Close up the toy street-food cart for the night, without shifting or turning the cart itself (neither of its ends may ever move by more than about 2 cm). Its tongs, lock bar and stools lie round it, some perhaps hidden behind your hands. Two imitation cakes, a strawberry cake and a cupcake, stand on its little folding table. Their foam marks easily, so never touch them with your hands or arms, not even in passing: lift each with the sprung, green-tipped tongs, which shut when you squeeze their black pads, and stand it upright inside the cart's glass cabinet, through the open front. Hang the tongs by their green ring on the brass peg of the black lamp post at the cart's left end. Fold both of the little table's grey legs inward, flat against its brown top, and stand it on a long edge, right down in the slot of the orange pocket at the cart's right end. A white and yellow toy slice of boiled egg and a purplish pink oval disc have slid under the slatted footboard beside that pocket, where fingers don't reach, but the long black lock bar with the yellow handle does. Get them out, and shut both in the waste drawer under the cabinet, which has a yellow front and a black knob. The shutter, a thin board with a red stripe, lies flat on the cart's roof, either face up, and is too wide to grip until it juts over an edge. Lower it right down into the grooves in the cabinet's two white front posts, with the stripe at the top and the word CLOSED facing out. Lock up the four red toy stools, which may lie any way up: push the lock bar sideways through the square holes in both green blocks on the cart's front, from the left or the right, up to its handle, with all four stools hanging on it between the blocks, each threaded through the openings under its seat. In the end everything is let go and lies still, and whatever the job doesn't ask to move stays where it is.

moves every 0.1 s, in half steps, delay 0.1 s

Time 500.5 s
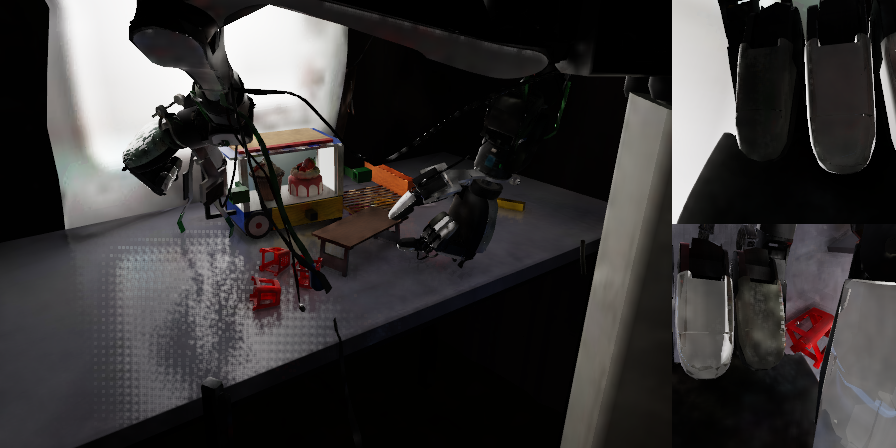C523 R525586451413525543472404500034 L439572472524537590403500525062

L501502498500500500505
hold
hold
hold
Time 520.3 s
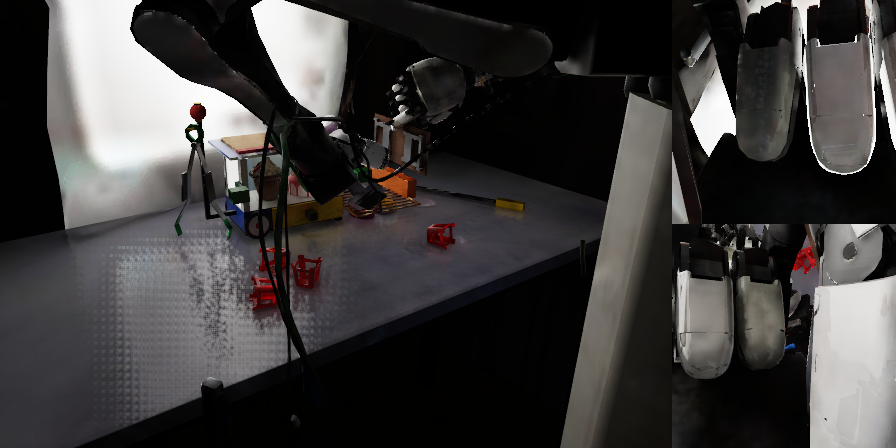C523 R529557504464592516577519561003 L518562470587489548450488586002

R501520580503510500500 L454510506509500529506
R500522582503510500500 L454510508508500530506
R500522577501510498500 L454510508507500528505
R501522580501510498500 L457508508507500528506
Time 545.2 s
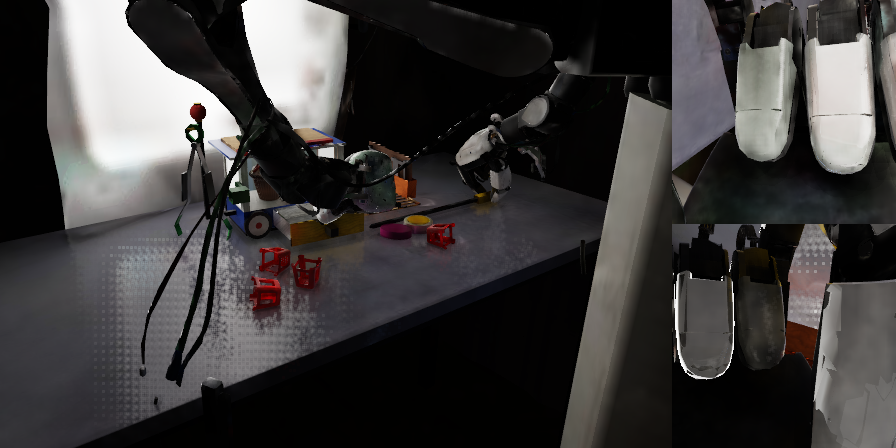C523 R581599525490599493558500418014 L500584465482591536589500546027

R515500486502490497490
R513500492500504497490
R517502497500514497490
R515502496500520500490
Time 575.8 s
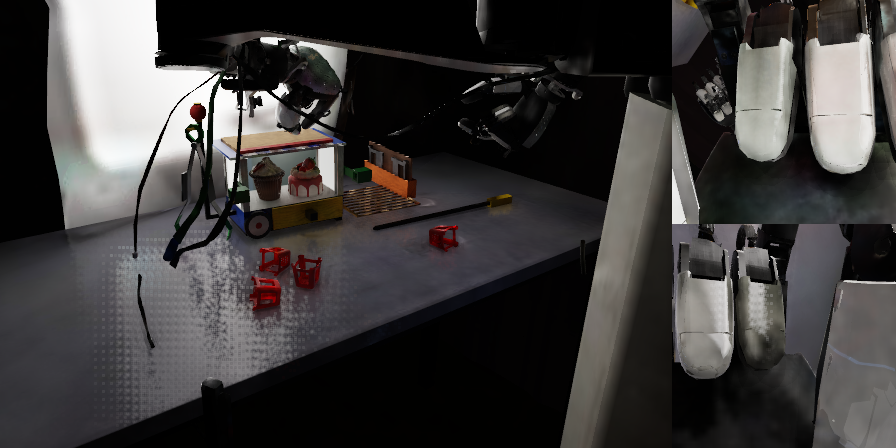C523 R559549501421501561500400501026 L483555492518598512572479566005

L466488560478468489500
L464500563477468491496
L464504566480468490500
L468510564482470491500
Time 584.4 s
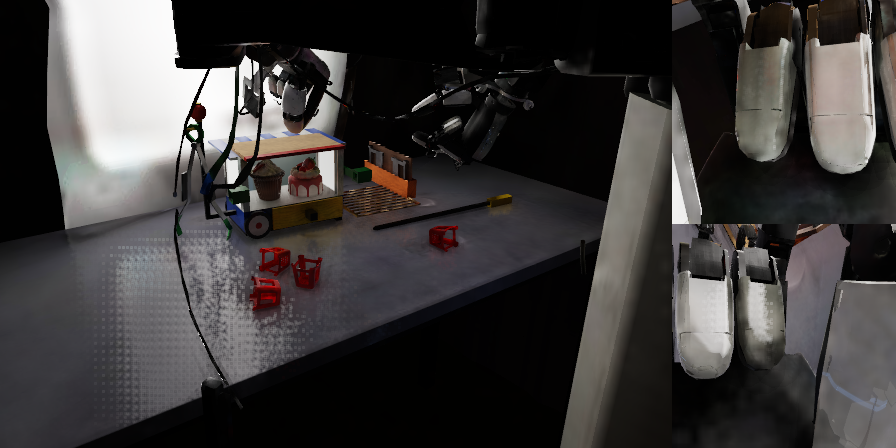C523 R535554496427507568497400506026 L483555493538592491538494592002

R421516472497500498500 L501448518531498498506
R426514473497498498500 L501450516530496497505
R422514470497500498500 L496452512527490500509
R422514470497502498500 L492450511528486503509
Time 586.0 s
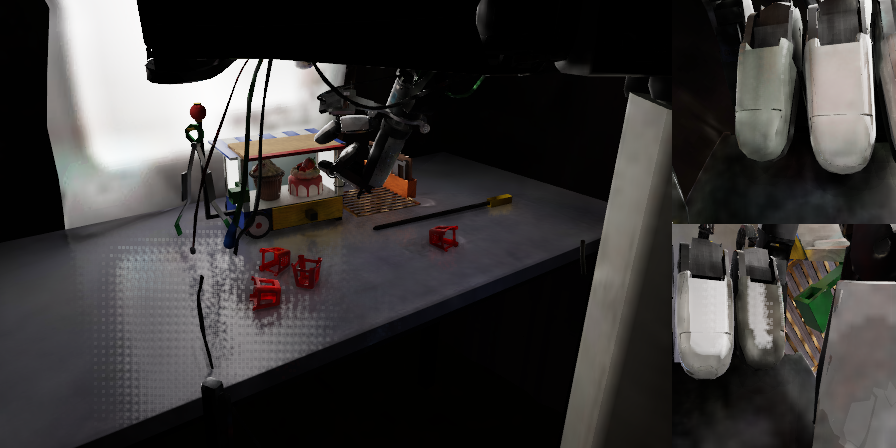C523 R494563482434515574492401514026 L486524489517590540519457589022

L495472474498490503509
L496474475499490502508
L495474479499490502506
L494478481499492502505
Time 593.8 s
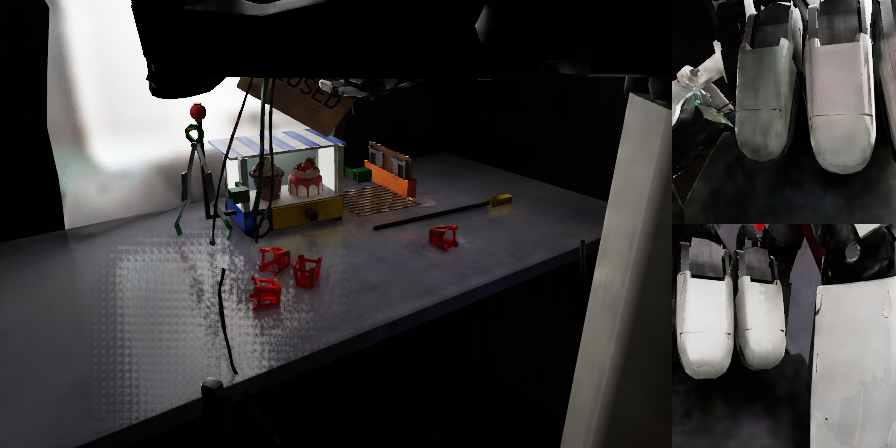C523 R495534487431569522505474597005 L487517481510592537513462591027

R511480478506500502499
R513478479
R510486490
R509488494
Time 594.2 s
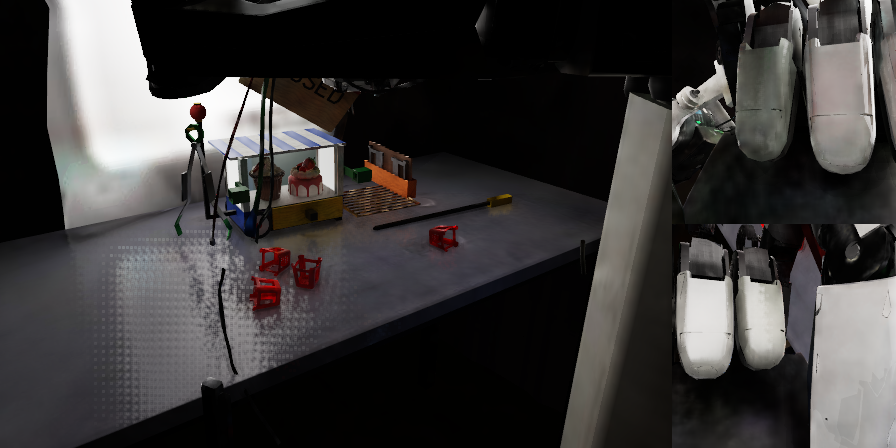C523 R496531484430568523505472596005 L487517481510592537513462591027

R508488496
R509484494
R508484493
R510486493
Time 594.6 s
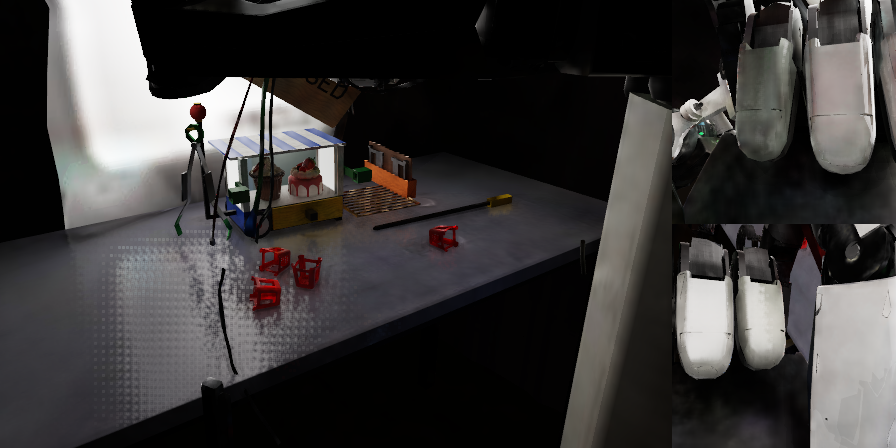C523 R498529483430568524506472596005 L487517481510592537513462591027

R510486493
R508490493
R504494498
hold
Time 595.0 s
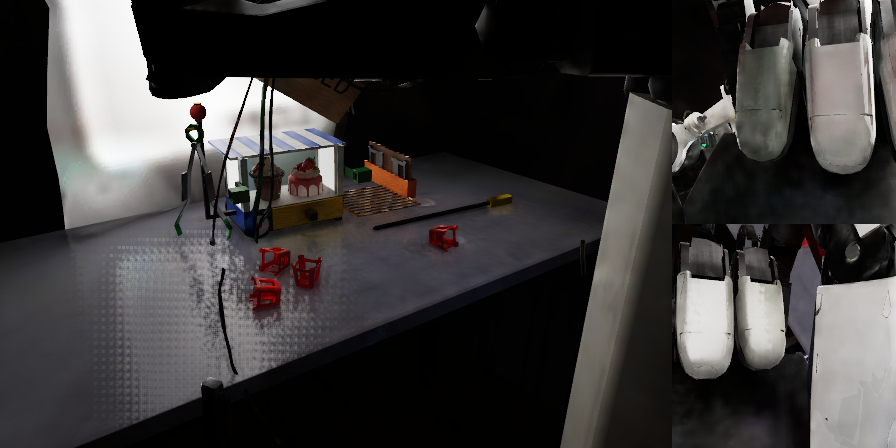C523 R499527482430568524505472596005 L487517481510592537513462591027

L500500500500500500471
L500500500500500500471
L500500500500500500482
hold
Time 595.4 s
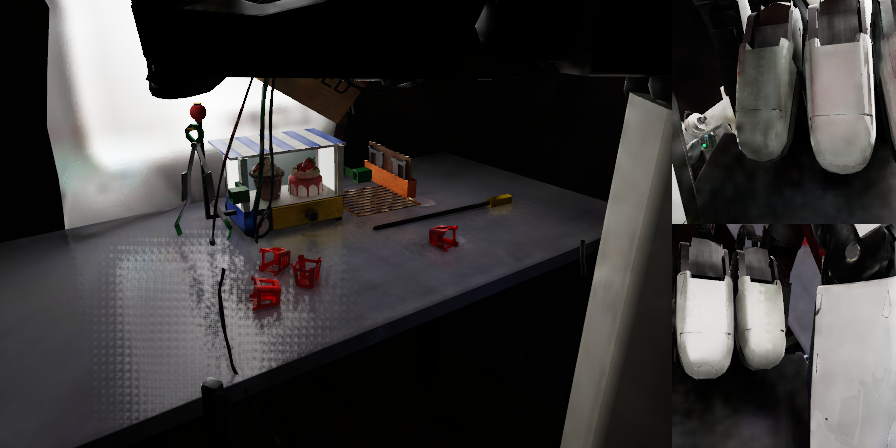C523 R499527482430568524505472596005 L487517481510592537513462591004

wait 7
R499502502
R497504500
R497504500
hold
hold
hold
R498504503
R496506505
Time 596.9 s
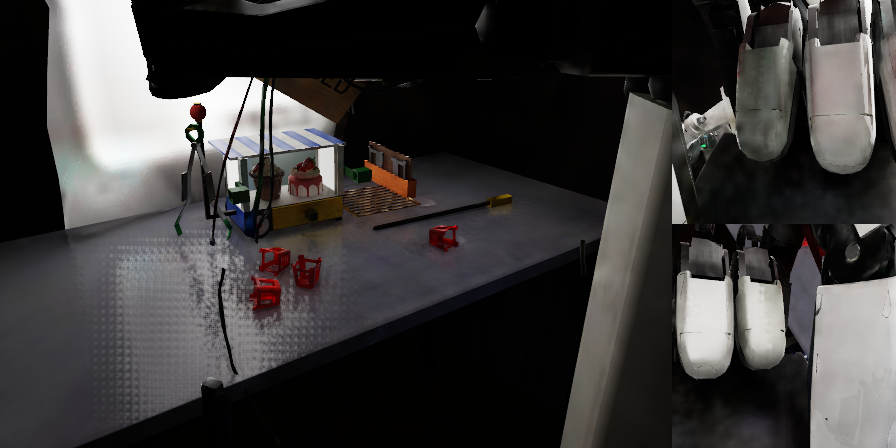C523 R499527482430567524505472596005 L487517481510592537513462591004

R498506503
R498504503
R500502503
hold
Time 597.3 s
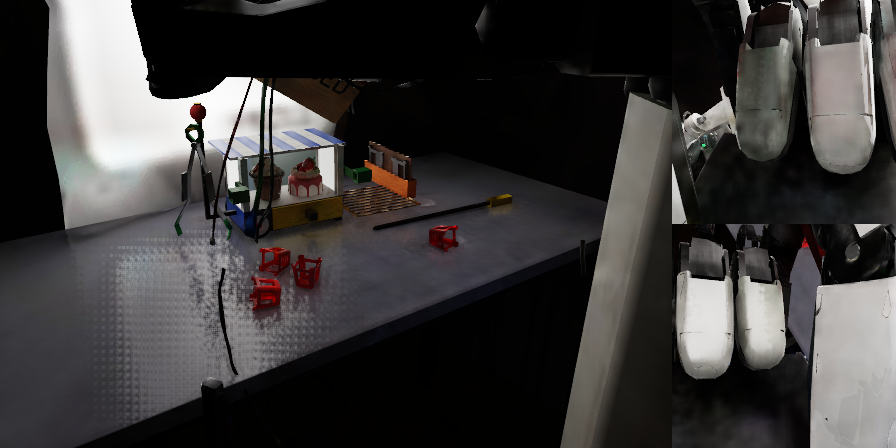C523 R499527482429567523505472596005 L487517481509592537513462592004

R500502503
hold
R499502502501500498525
R499502502501500498525
R500500503500502500518
R501500498500500500512
R502500497500498500509
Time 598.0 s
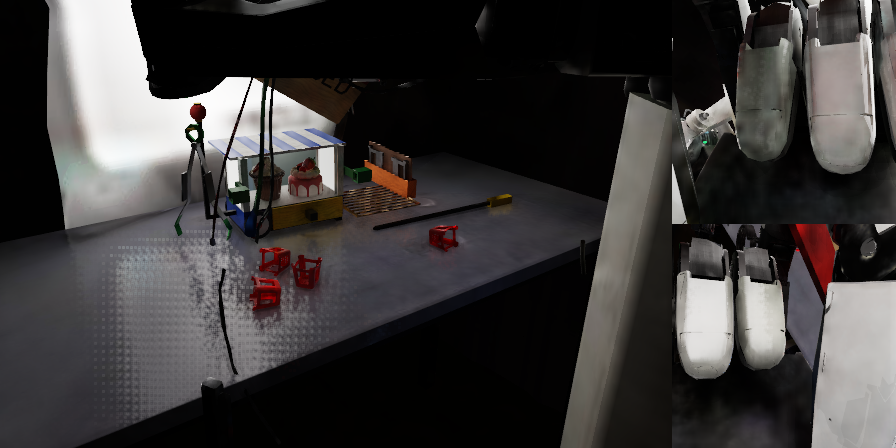C523 R498527483430567524506472596017 L487517481511592537513462592004

R501500496500498500507
R501500498500500500506
R501500498500500500505
R501500498500500500505
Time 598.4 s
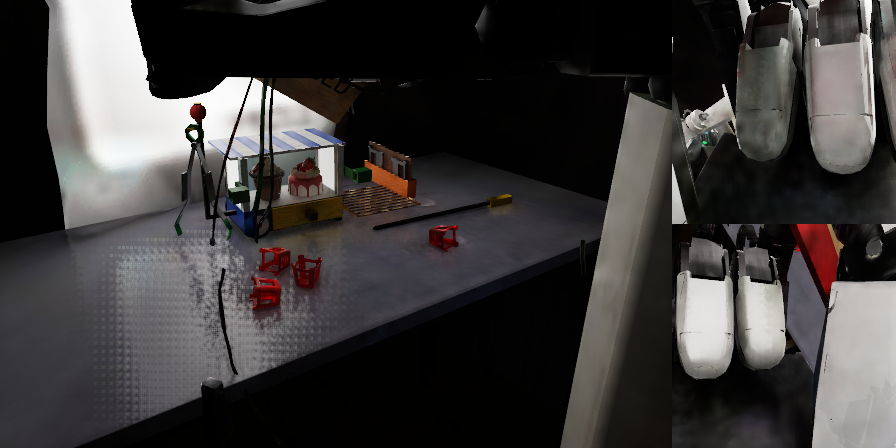C523 R498527483430567524506472596020 L487517481510592537513462592004

R515484493
R533470489
R540472482504494501505
R543484479509490502500
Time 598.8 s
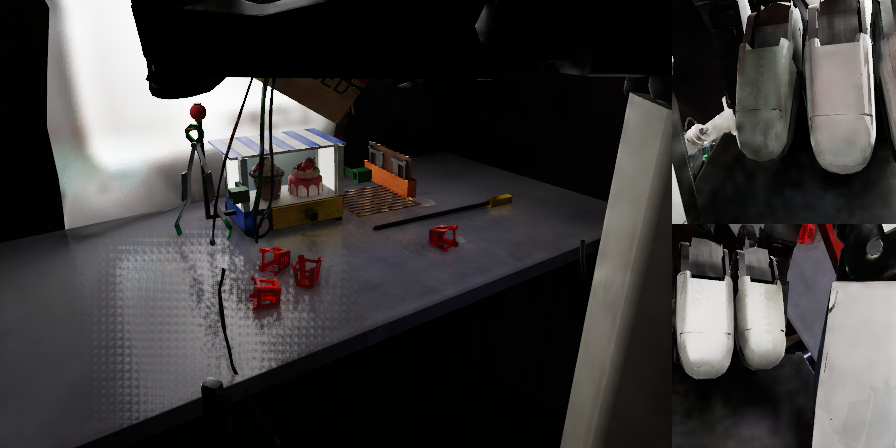C523 R502524481430567524506472596020 L487517481510592537513462592004

R540520472517482500505
R536544464523474502505
R538562466526470499505 L492510501497492488500
R539568467525470496505 L484522505492486477500
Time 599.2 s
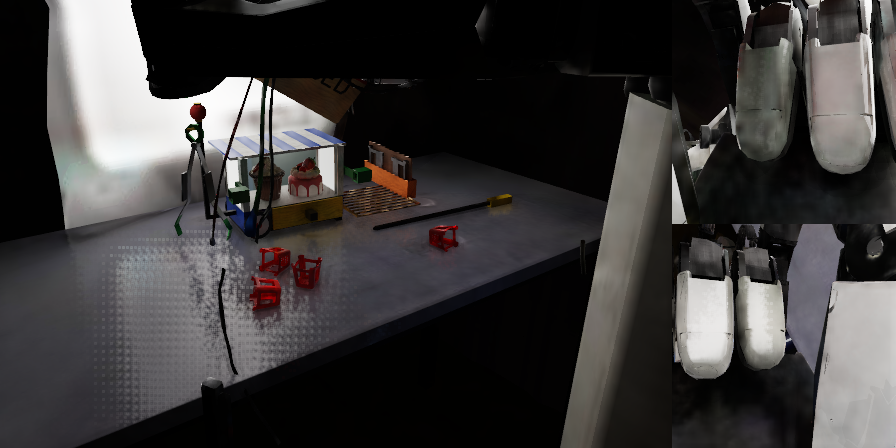C523 R508527475425562522493460591020 L487518481511592537512462592004

R527544480515482496505 L484518505493488482500
R527542483515482496506 L482518507492488484500
R534550480521476498506 L485524507491484476500
R526542485517484497505 L488516506493488482500
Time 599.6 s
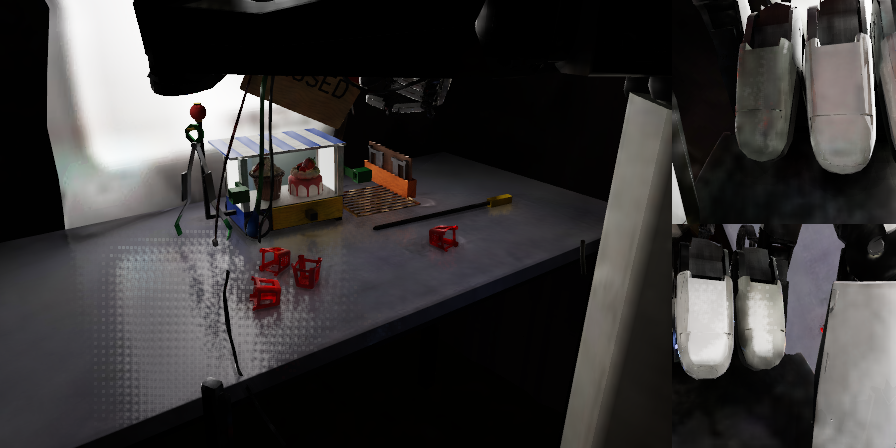C523 R514536470422560518479448583021 L484521481521592534499466594004

R531546488516482495505 L482518507492488484500
R536550484521476498505 L484524508491486476500
R529540491515484496505 L488518506493488482500
R533544492515482496506 L482518507493486482500
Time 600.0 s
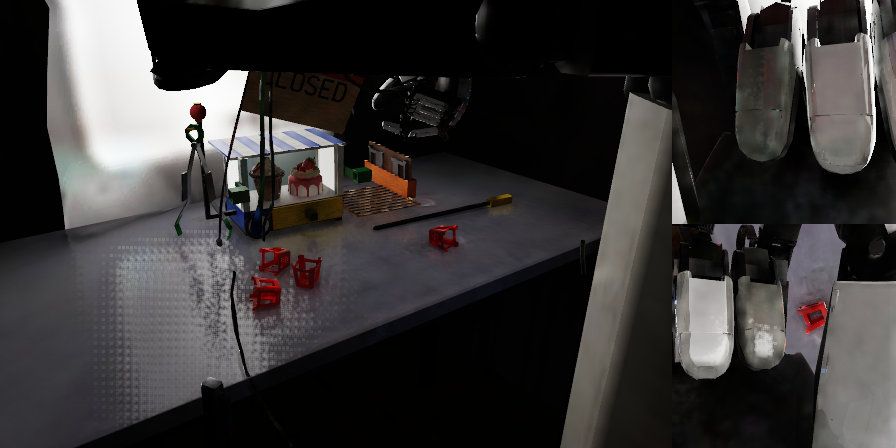C523 R520545468420559514467438571021 L481525482531590531486472595004

R538550493521476498505 L482524507491484476500
R548564495528472496506 L478528509488482472500
R552564496528470493506 L476530509488480472500
R553560502528472493506 L476530509488480472500
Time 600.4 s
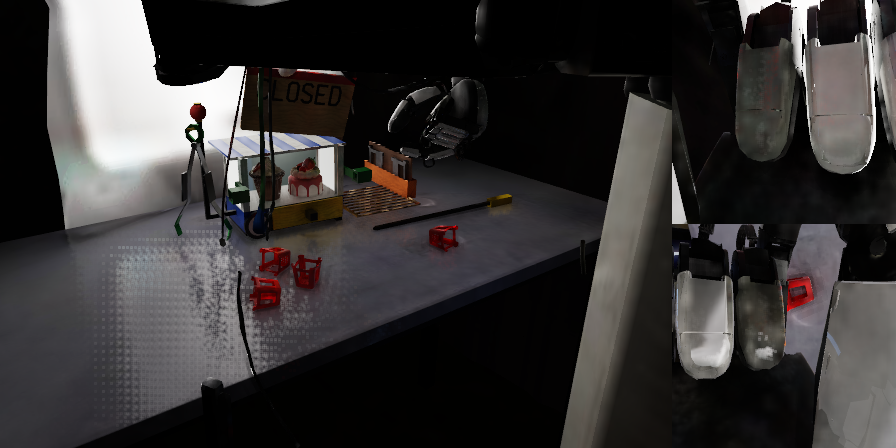C523 R527554466419558509455429554023 L478530483542586529472482594004

R554558505526472495505 L478530509487480471500
R553556509526470495506 L476530509488480469500
R552556513528472493505 L477530511490480470500
R551552518528472493506 L484518508493488482500
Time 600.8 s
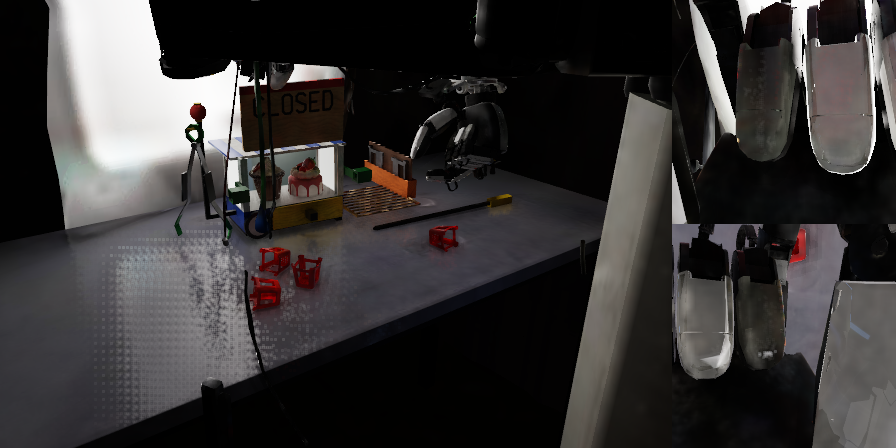C523 R537565467420560502443423530024 L474535484555579529458496591004

R551550518526472492506 L494508505496494495500
R532530514516484495505
R528524513515486496505
R528524513515482496505
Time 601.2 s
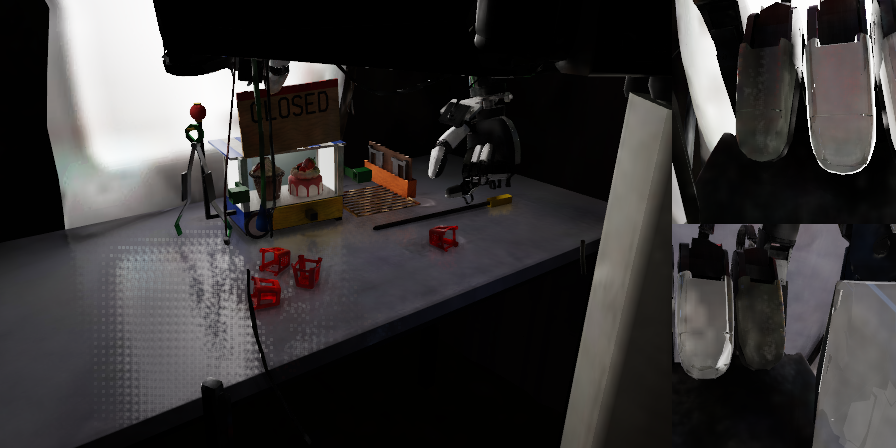C523 R545573470422563499437423509025 L473537485557577530454500589004

R531528515516482495505
R522518511510490497505
R517514507507492498506
R516512509508490499505
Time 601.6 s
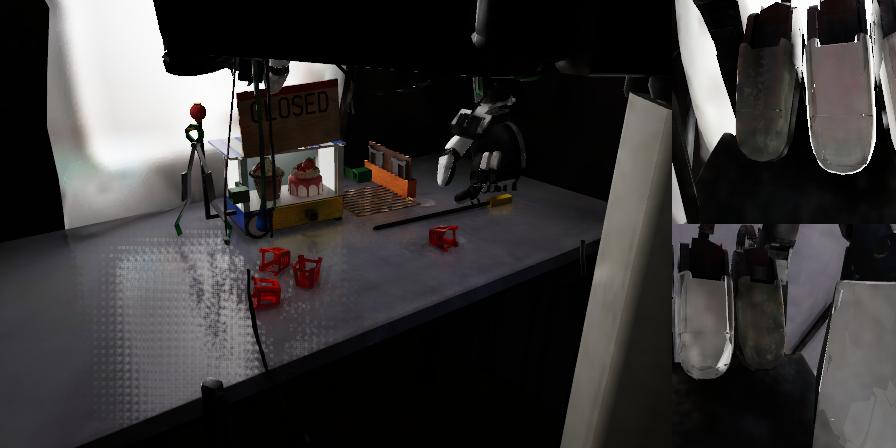C523 R549577472424565497435424496025 L473537485557577530454500589004

R515512511510490497505
R513510509507492498505
R512510507507494498505
R512510507507494498505
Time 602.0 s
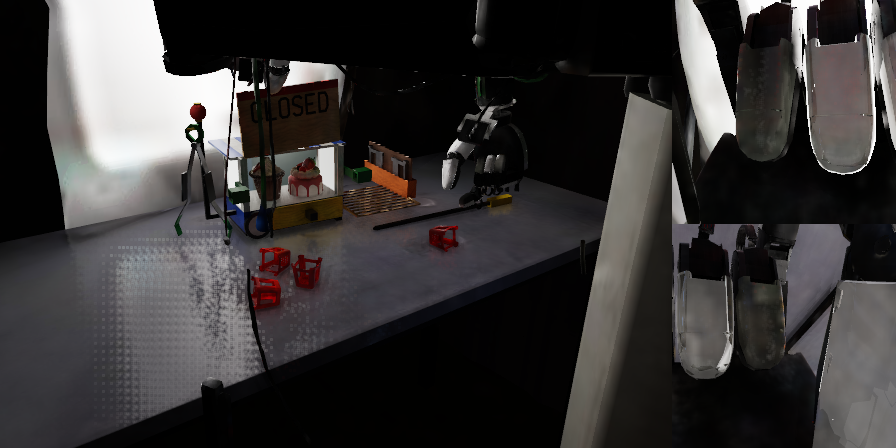C523 R552579474425566495435425488026 L473537485557577530454500589004

R512510507507492498505
R511508505504494498505
R505504504503498500505
hold
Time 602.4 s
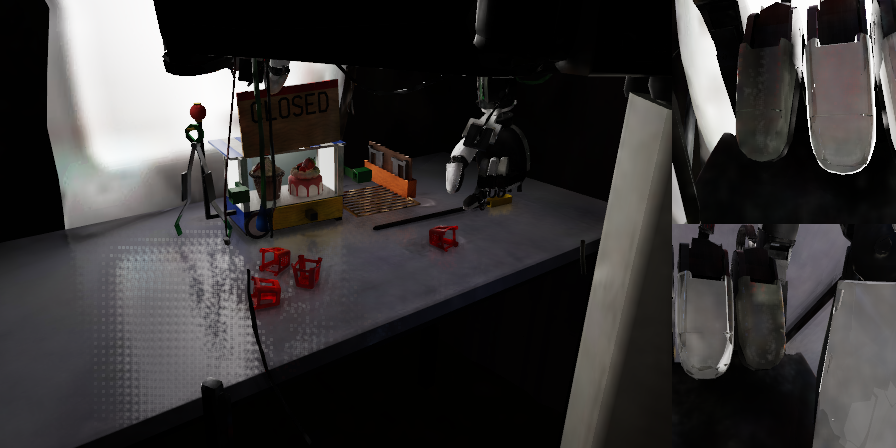C523 R554581475426567495434427483026 L473537485557576530454500589004

hold
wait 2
R519512514511488495505
R537524527520476493505
R546530539524470491505
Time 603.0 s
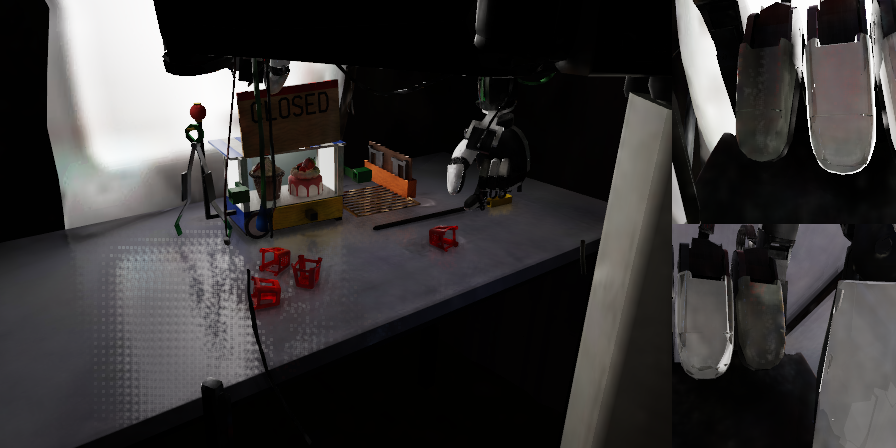C523 R556582477427568494435428476026 L473537485557576530454500589004

R548528540525470489505
R542524541525472489506
R540520540525470489505
R539518541525470489506
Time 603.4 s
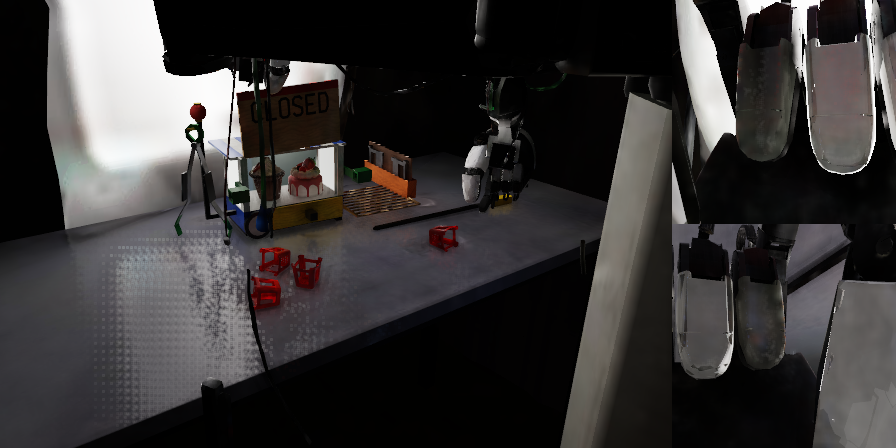C523 R564587485434575492437439451027 L473537485557576530454500589004

R540516544524470488505
R538512543524470488506
R535510543524470488505
R532508544524468488506
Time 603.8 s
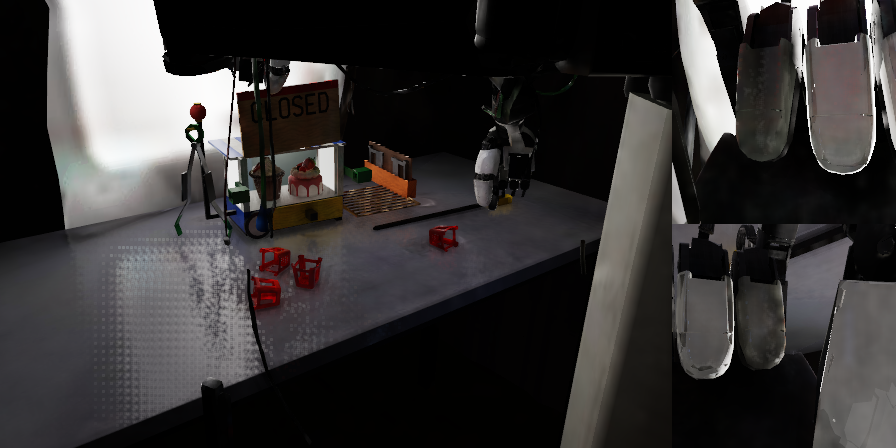C523 R572590493442581492446454429028 L473537485557576530454500589004

R531506542522468487506
R528504543522468487506
R526502542521470488505
R524500542521468488506
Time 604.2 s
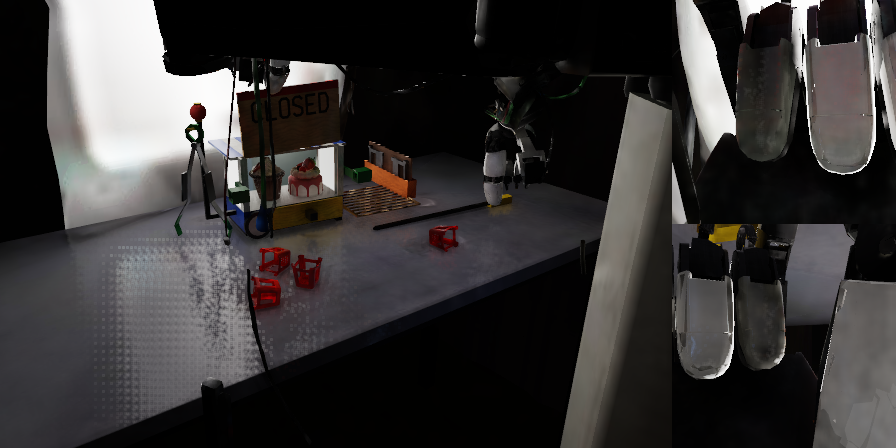C523 R577591502451587493460471413029 L473537485557576530454500589004

R524498542521468485506
R520498540521468485506
R519498539521468485505
R517496535521466485506
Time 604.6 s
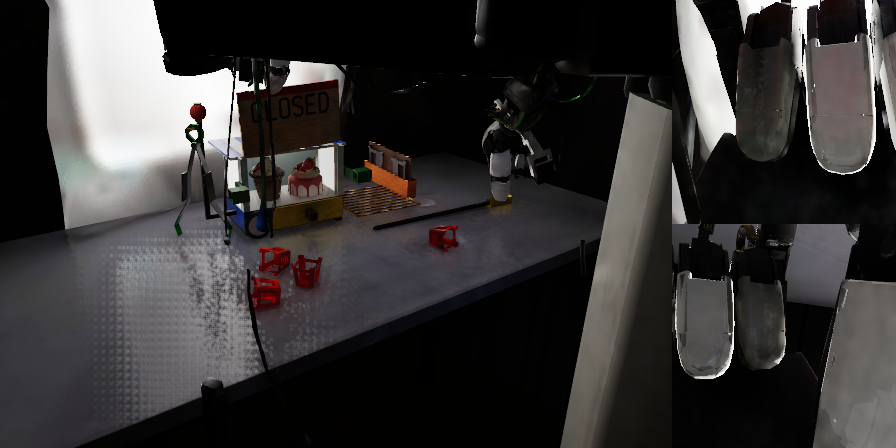C523 R581591510460592497478487403030 L473537485557576530454500589004

R517496535521466485506
R515496531518466486506
R513496529516468485505
R509498519510480490505
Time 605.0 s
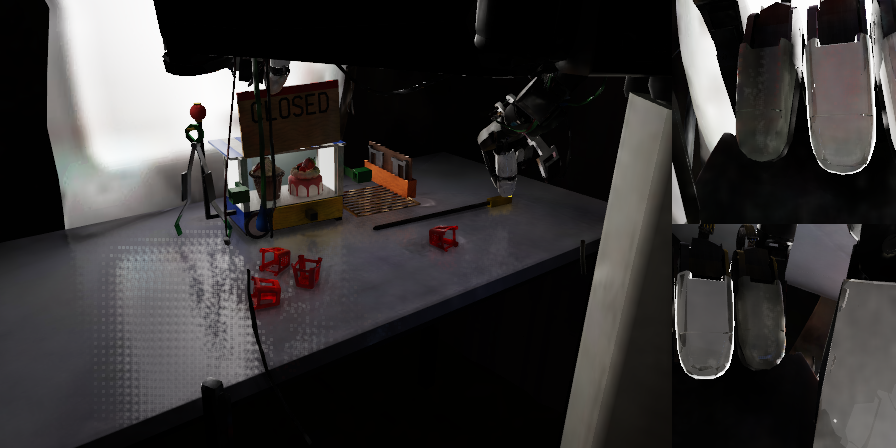C523 R584590516469595501501501400032 L473537485557576530454500589004

R508500516512480491506
R509498519513474489506
R508498516510480490505
R507500515509480492506
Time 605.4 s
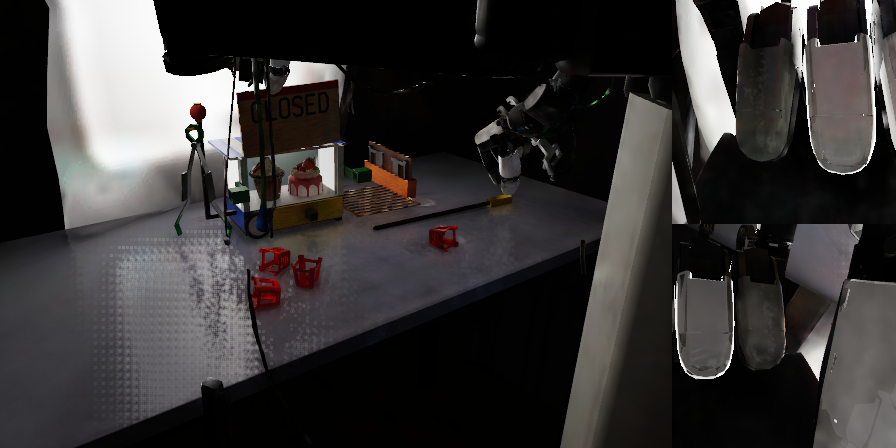C523 R585590519475597504517508402033 L473537485557576530454500589004

R507502515510476490506
R509502514508478489505
R511504513508476489506
R512506514511472488506
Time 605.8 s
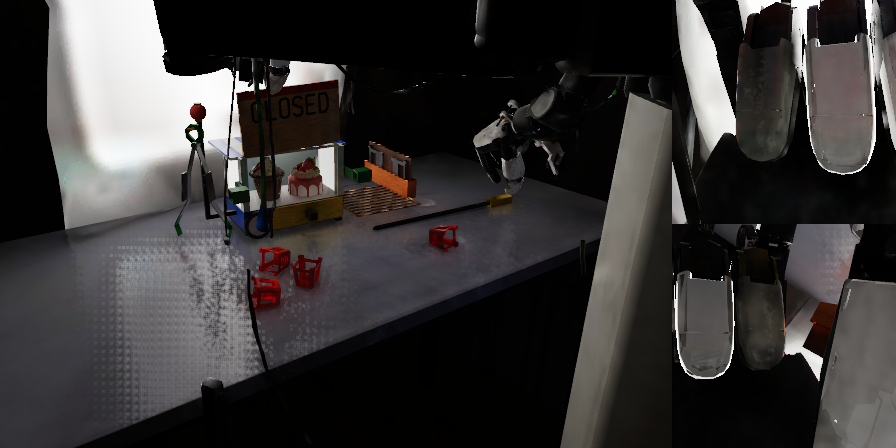C523 R586590521480598506532512406034 L473537485557576530454500589004

R512506511508476489505
R507504508505490494505
R502500504501498498505
R500500503500500500505
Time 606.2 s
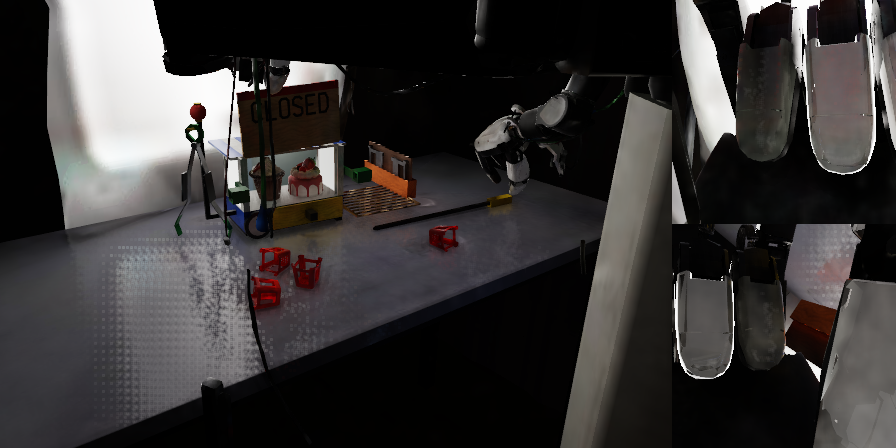C523 R587591523484598508544514411034 L473537485557576530454500589004

R500500503500500500505
R500500503500500500505 L499496502500502497500
L496494505
L494490508502500494500
L496488509
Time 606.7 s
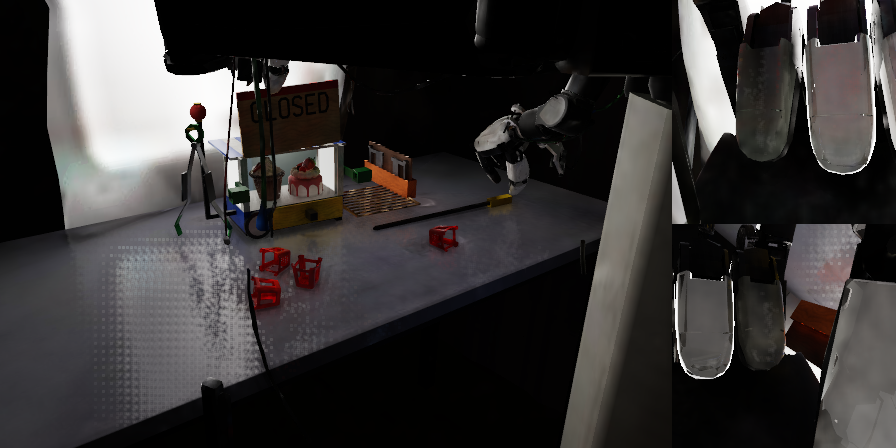C523 R587591523484598508544514411035 L473537485559576529455501589004

L495496506
L499504504
L504504505
L503508502
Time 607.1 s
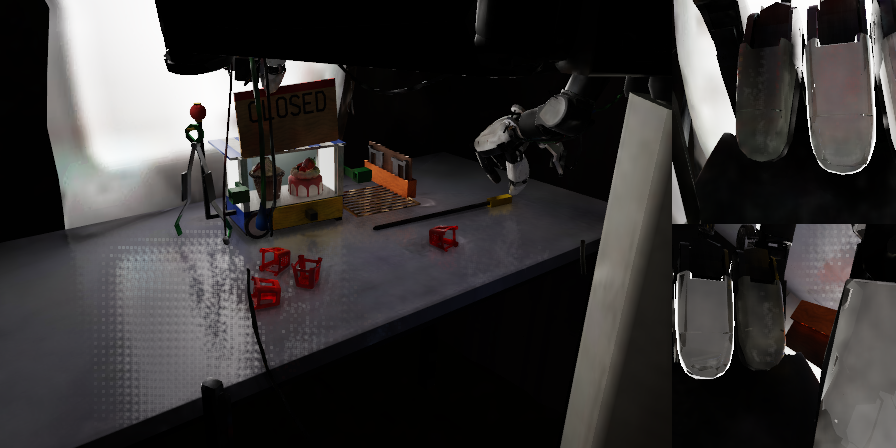C523 R587591523484598508544514411035 L472537486560575529454502589004

L502514501
L502512501
L495510496
L490510493
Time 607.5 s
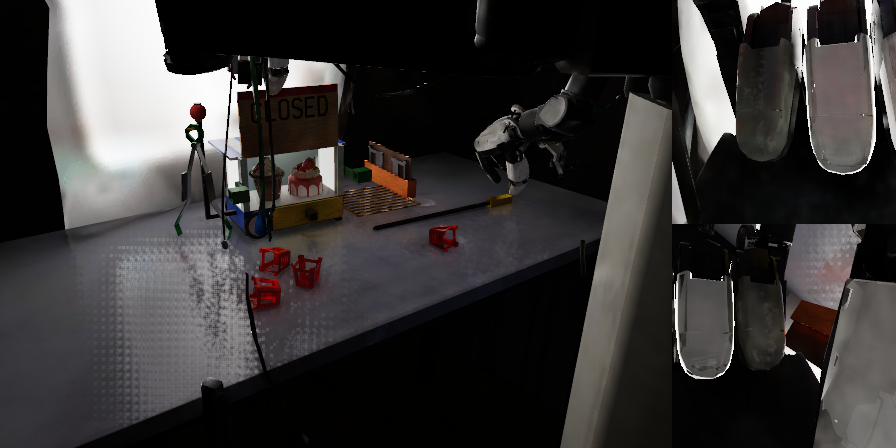C523 R587591523484598508544514411035 L473538487560574530455500589004

L495512494496498502500
L500512497495498506500
L503516500493498510500
L507520500492500511500
